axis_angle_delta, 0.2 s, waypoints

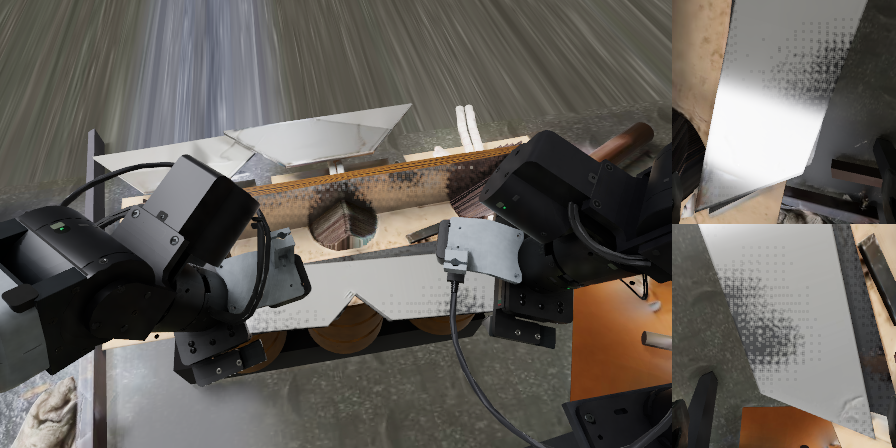R 170 -149 88, 30 13 -94, 91 -33 25, 98. L 190 153 90, 32 -14 -94, -93 -22 -29, 98. Camera -16 59 532, 55 -7 -83, -16 -99 -2

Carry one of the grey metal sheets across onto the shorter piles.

right position: 1.3 1.2 -2.8; rotation: -0.30 -0.04 0.95 14.8
left position: 1.3 -1.4 -2.9; rotation: 0.32 0.00 -0.95 16.3
